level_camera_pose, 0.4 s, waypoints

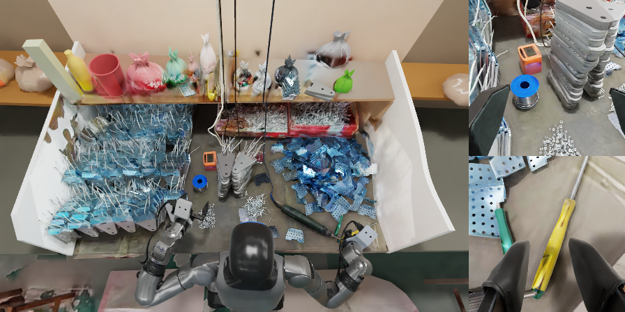R 456 1100 244, 40 71 58, 70 17 -69, 32. L -138 958 336, 35 33 88, 93 -2 -36, 82. Camera 1157, 0 88 47, 100 0 0
R614775311540571558570517431032 L466740334535533588593498464082

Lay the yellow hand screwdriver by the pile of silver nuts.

R615787312559570539539517410032
